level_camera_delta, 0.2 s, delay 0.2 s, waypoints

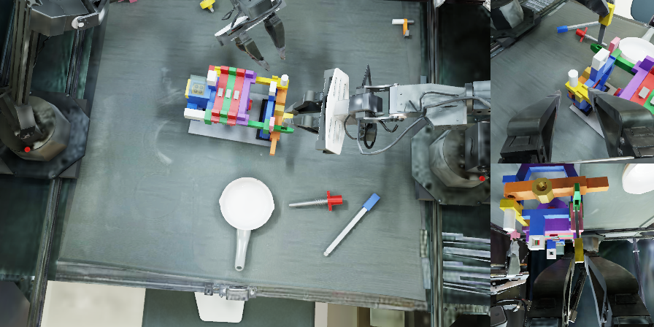R 89 832 287, -71 70 12, -16 0 -99, 9. L 61 869 423, 51 49 -71, -82 1 -58, 31. Camera 1031, 0 97 23, 100 0 0

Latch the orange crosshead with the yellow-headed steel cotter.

R502501499497500500491 L501500499500500500501
